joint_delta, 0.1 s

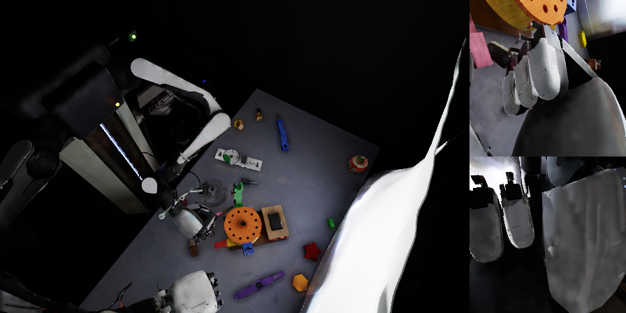R joints 11 -48 76 -134 50 52, 463 -199 221, -10 9 -99, -64 -77 -1, 21, tips 10 93 77, 9 47 82, 20 74 15, 38 74 5, 55 71 -2. L joints 35 -110 55 103 87 10, 342 8 49, 25 44 -86, 88 -47 1, 13, tips 24 -90 73, 22 -49 74, 18 -72 14, 37 -71 3, 52 -70 -7. Camera 555 -161 951, -28 41 -87, 83 56 0

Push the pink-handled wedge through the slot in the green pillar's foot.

R500500500500500500505t500499500i500501500 L503510496501499497487t500500500
